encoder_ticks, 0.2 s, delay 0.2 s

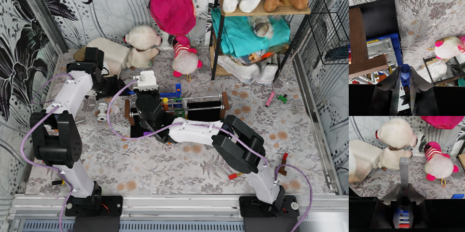R joints 60 122 85 38 56 -2, 400 109 219, 100 7 2, 7 -100 2, 10. L joints -3 103 85 -54 15 -96, 401 209 151, 30 -24 -92, 95 5 29, 13. Camera -157 -10 963, 49 3 -87, 1 -100 -3
2727,3432,3015,2478,2686,2031,10,2008,3224,3014,1437,2216,953,13

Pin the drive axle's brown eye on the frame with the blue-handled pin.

2710,3403,2966,2494,2595,2040,0,2008,3224,3014,1437,2216,953,0
